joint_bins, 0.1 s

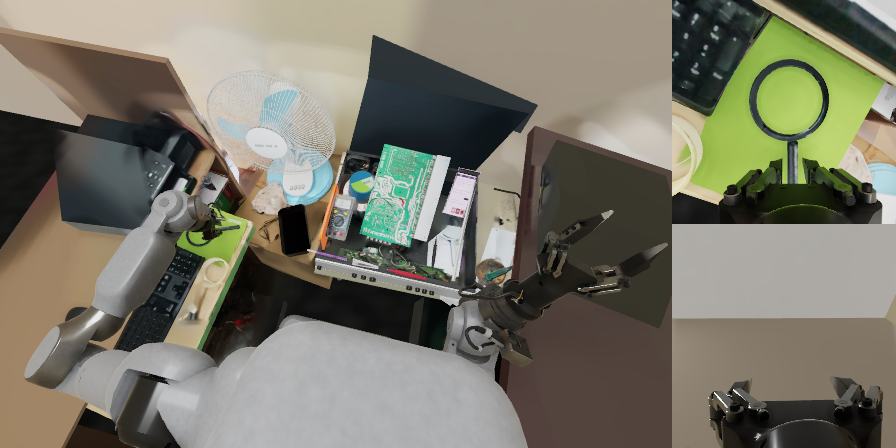R joints -76 81 37 139 8 27 23, 333 -345 620, 43 -33 84, -18 -94 -28, 88. L joints 68 -36 -30 -103 -148 -32 -76, 388 436 20, 22 3 -98, 90 38 22, 22. Camera 100 -7 1028, 36 8 -93, 23 -97 0

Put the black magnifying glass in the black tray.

128 128 128 128 128 128 128 255 128 128 128 128 128 128 128 61
